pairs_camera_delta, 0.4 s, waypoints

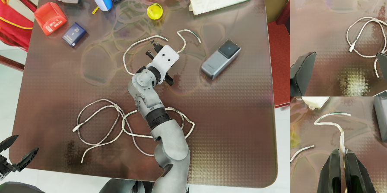R 85 -122 682, 58 -55 60, 71 70 -5, 4. L -356 142 643, 49 -58 65, 87 36 -33, 82. Camera 727, -22 -24 -95

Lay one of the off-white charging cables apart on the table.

R: position x=+8 y=+11 z=+27 rotation rx=-0.6 ry=-0.9 rz=+0.4 grip=-4 | L: position x=+0 y=+0 z=+0 rotation rx=+0.0 ry=-0.1 rz=+0.0
